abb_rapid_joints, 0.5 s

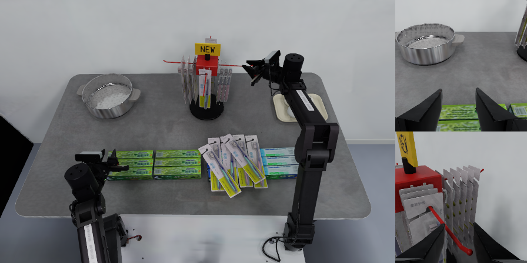R joints 1 125 108 6 -51 -9, 602 -163 275, 61 78 -13, 79 -62 0, 27. L joints 22 21 28 -27 21 7, 236 329 208, 94 0 -35, 1 -100 0, 33. Camera -153 3 918, 56 3 -83, 2 -100 -2
T_ROB_R: MoveAbsJ [1.2,124.5,108.3,6.4,-51.3,-9.0], vmax, fine, tool0;
T_ROB_R: g_MoveTo 27.5;
T_ROB_L: MoveAbsJ [22.4,20.7,27.9,-26.8,20.8,7.1], vmax, fine, tool0;
T_ROB_L: g_MoveTo 33.3;

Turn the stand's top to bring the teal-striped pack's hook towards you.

T_ROB_R: MoveAbsJ [0.2,130.6,117.5,2.2,-56.7,-9.9], vmax, fine, tool0;
T_ROB_R: g_MoveTo 28.5;
T_ROB_L: g_MoveTo 33.9;
